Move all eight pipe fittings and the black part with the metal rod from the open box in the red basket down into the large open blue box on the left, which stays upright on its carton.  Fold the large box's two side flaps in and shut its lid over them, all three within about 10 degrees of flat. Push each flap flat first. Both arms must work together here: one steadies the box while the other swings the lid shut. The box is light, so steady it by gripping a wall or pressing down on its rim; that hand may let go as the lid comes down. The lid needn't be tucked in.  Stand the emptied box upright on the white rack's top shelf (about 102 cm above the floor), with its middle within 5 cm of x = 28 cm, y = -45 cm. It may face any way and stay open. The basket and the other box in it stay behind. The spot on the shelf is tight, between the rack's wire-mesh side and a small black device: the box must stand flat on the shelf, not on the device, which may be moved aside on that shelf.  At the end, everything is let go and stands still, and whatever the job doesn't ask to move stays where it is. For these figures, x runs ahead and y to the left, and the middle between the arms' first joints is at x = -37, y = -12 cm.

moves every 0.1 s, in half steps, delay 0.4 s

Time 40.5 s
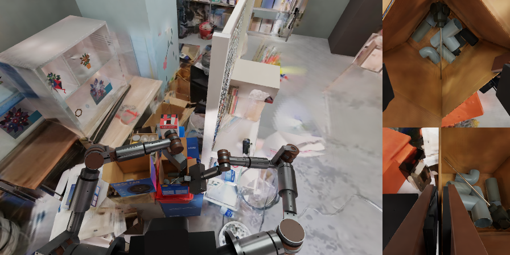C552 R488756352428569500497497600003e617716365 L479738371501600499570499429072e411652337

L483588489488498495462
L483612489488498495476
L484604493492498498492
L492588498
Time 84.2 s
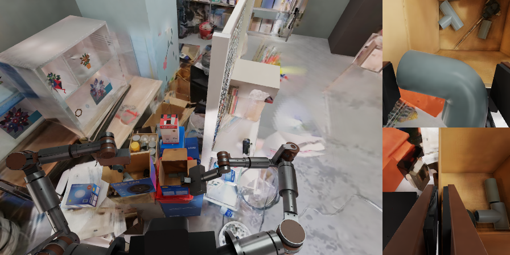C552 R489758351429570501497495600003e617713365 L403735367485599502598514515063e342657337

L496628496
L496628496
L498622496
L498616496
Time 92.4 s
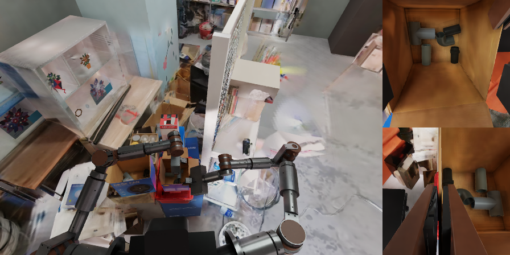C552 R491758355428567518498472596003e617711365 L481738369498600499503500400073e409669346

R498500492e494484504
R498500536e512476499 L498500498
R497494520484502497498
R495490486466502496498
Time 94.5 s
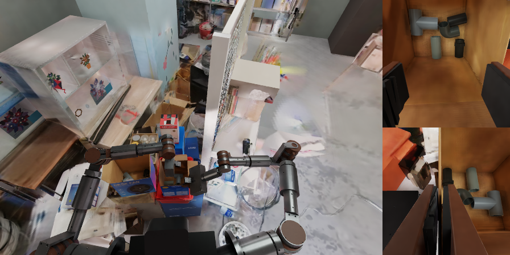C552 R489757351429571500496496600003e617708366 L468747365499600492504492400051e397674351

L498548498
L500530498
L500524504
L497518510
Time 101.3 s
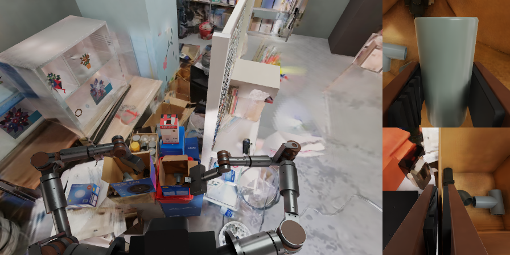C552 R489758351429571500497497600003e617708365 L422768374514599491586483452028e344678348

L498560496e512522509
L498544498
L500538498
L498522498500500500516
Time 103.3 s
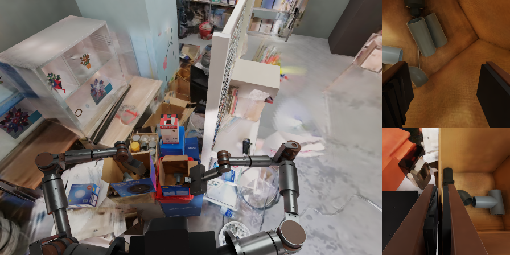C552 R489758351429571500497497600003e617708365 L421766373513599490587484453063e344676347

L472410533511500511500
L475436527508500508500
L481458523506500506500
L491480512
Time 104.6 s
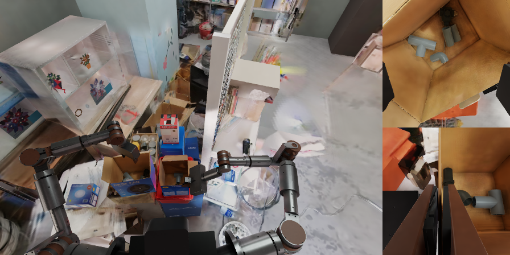C552 R489758351429571500497497600003e617708365 L419733380501600500590499456072e354656342

L623500482500474502500
L625500482500474502500
L621502482502474500500
L615502482502474500500
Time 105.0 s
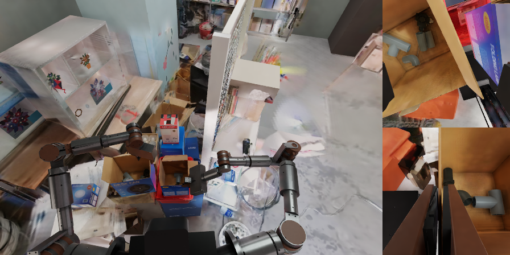C552 R489758351429571500497497600003e617708365 L445733377501600500597500477072e375653343

L577518488500480502500
L540534492500486502500
L516522497500492500500
L504506498
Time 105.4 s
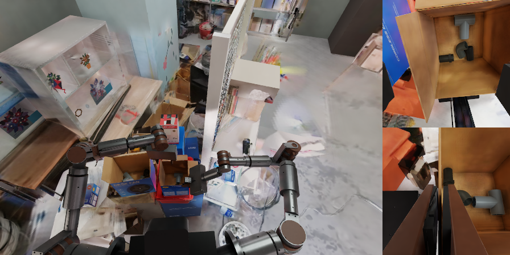C552 R489758351429571500497497600003e617708365 L473733373500600501600500499072e399653341

hold
hold
L500528500500500500481
L500556502498500500481
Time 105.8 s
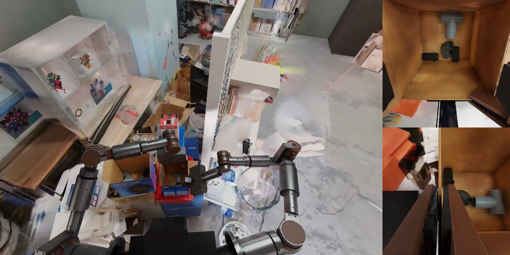C552 R489758351429571500497497600003e617708365 L477737372500600500600500504072e407655340

L496590500496500500493
L498614500
L496616498
L496610498
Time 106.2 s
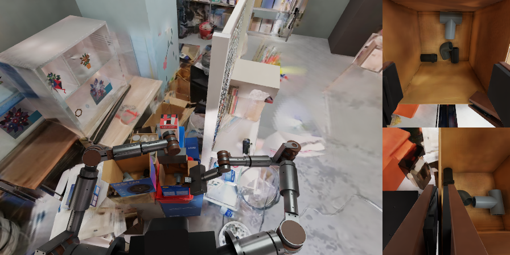C552 R489758351429571500497497600003e617708365 L477742372500600500600500504055e407658342

L496590498
L496572498
L502568502500502496500
L506570504500502492500
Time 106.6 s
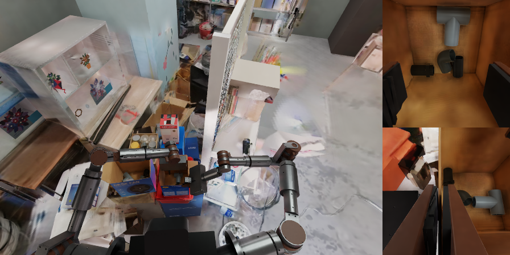C552 R489758351429571500497497600003e617708365 L477766373501600499600499505054e408667346

L506564504498500492500
L506556504498500492500
L502530500
L498506498
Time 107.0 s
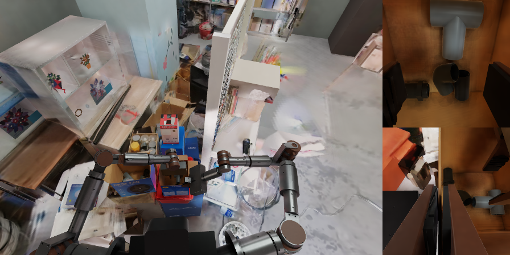C552 R489758351429571500497497600003e617708365 L478782373504600499600496503054e409675349

hold
hold
hold
L502514504
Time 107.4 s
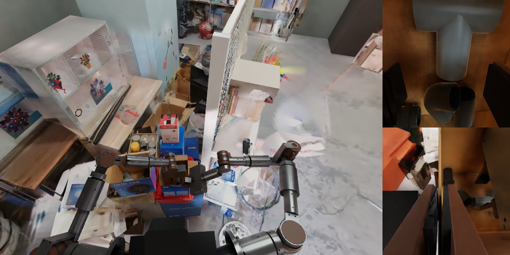C552 R489758351429571500497497600003e617708365 L478790373507600499600493504054e409681351

L506526508
L504530504
L500532498
L500530498
L500528500
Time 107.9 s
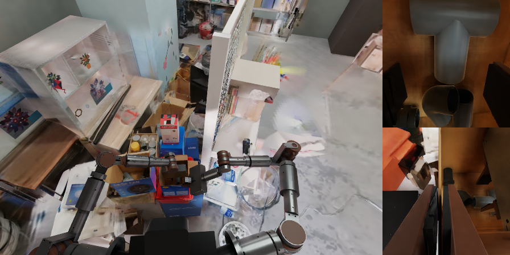C552 R489758351429571500497497600003e617708365 L479791375508600499600492504054e409682351

L500516500500500500460
L498504498500500500460
L500500500500498500468
L500500500500498500470
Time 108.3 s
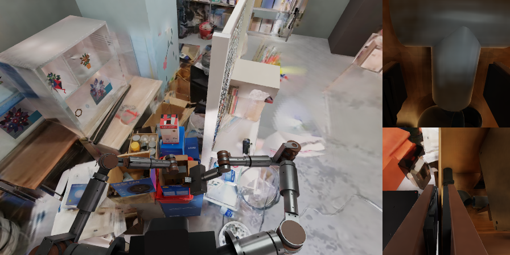C552 R489758351429571500497497600003e617708365 L479798375508600499600492504054e410686351

L500500500500500500470
L500500500500500500470
hold
hold
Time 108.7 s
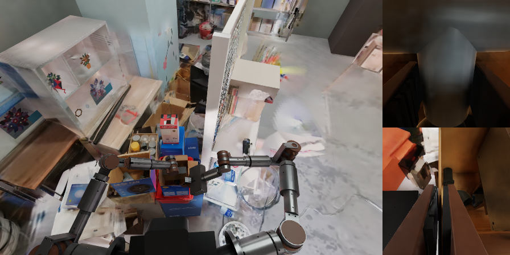C552 R489758351429571500497497600003e617708365 L479799375508600499600492504031e410687351

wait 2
L500478500
L500454502
L500440500502500502490
L498434498
L494422496502500504490
L488412493502500508490
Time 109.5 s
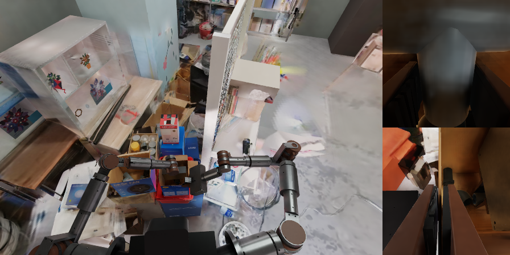C552 R489758351429571500497496600003e617708365 L479794375507600499600493504031e410683351

L496394498
L502384500
L504376502
L504372502
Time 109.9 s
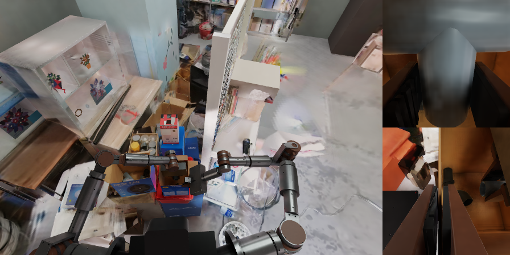C552 R489758351429571500497496600003e617708365 L477778374503600500600497504031e408673348

L498372500500486498490
L492372500500472500490
L446410501502464500490
L404448503502460500490
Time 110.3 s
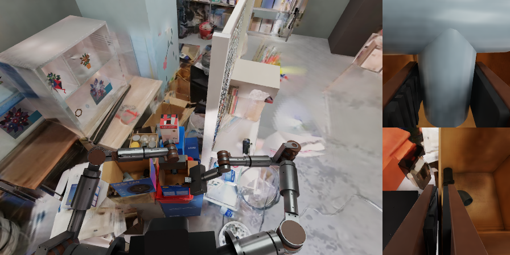C552 R489758351429571500497496600003e617708365 L477752373502600500600498504031e405661344

L379474508500462500490
L373490509500464500490
L371494507500464500490
L374498505500464500490
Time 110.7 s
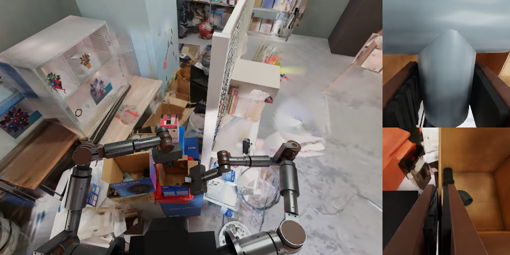C552 R489758351429571500497496600003e617708365 L465732373501600500595499530031e395649339

L370498505500464500490
L370500505500464500490
L377498508500466500490
L382498506500468500490
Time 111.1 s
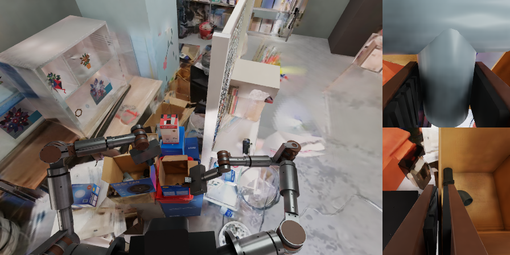C552 R489758351429571500497496600003e617708365 L438731374501600500583499555031e371643336

L410498503500474500490
L438498503500482500490e459496476
L470500502500492500490e483494485
L494498502
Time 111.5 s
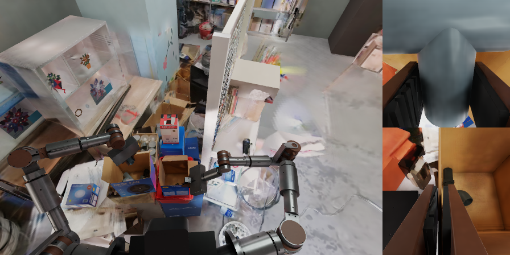C552 R489758351429571500497496600003e617708365 L411731376501600501566499575031e352642331

hold
hold
L500526500
L498552500
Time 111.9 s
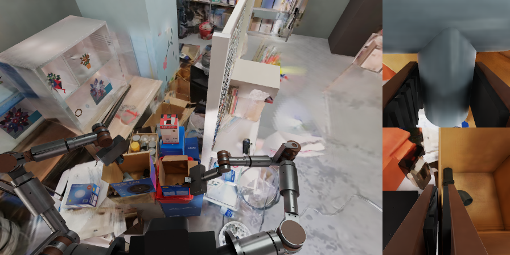C552 R489758351429571500497496600003e617708365 L402731377500600501560499580031e344642327

L498582498
L500606498
L496618496
L496620496
L498622496
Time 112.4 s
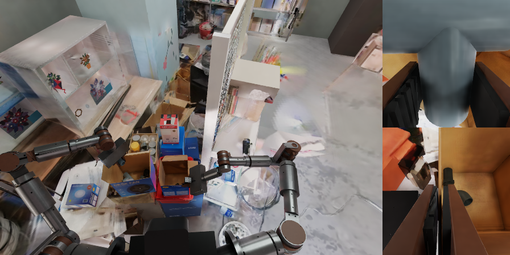C552 R489758351429571500497496600003e617708365 L403744377501600501560498580031e345646331

L498622496
L496616496
L496610496
L498584496
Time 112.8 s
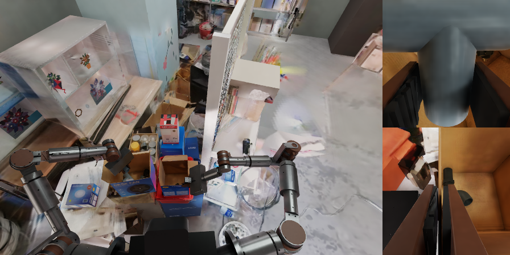C552 R489758351429571500497496600003e617708365 L403767377502600501560498580031e347654338

L498558494
L498544498
L498538498
L498520498500500500516
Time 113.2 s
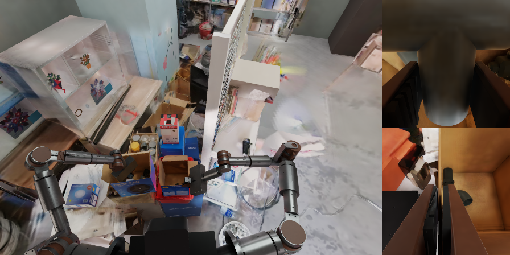C552 R489758351429571500497496600003e617708365 L402790376501600500560499580031e351664346

L500506498500500500516
L500500500500500500509
hold
hold
